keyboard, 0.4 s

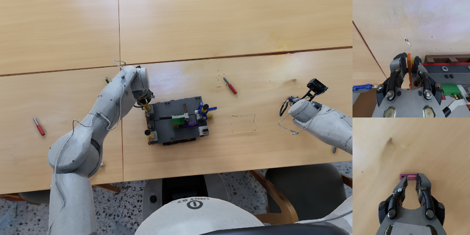R 600 876 265, 42 78 46, 74 0 -67, 23. L -153 861 269, -1 100 2, 99 0 16, 17. Camera 909, 0 98 21, 100 0 0

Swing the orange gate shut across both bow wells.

R> x23 L> d5 f1 w1 e2 x1
